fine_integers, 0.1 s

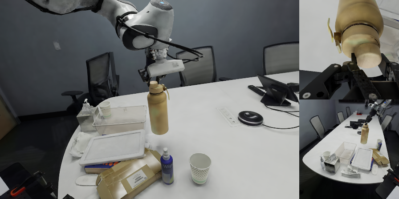R 705 -148 380, 28 36 -89, -78 62 1, 40. Camera 132 -537 658, 71 52 -46, 54 -83 -11
70482,-14751,38011,-11705,24401,2900,4002

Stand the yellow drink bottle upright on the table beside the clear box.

71929,-19456,35538,-9665,24591,2623,18
